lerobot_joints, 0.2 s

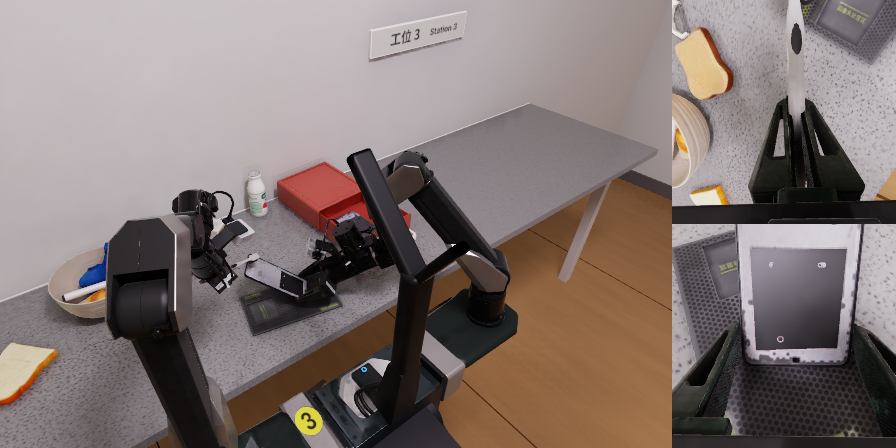R joints 45 127 -23 -79 7 -8, 280 -13 33, 49 71 -50, 82 -57 0, 73. L joints -28 87 -57 25 0 50, 283 181 172, 43 -27 -86, -89 -28 -36, 10. Camera -393 373 800, 65 -47 -60, -59 -81 0
{"right_j1.pos": 45.0, "right_j2.pos": 126.6, "right_j3.pos": -22.7, "right_j4.pos": -78.5, "right_j5.pos": 6.9, "right_j6.pos": -7.9, "right_grip.pos": 77, "left_j1.pos": -28.4, "left_j2.pos": 86.5, "left_j3.pos": -57.3, "left_j4.pos": 25.1, "left_j5.pos": 0.3, "left_j6.pos": 49.9, "left_grip.pos": 10}

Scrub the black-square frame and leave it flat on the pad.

{"right_j1.pos": 44.9, "right_j2.pos": 128.5, "right_j3.pos": -22.3, "right_j4.pos": -80.7, "right_j5.pos": 7.1, "right_j6.pos": -8.0, "right_grip.pos": 34, "left_j1.pos": -25.5, "left_j2.pos": 91.4, "left_j3.pos": -55.1, "left_j4.pos": 18.8, "left_j5.pos": -1.9, "left_j6.pos": 53.0, "left_grip.pos": 0}
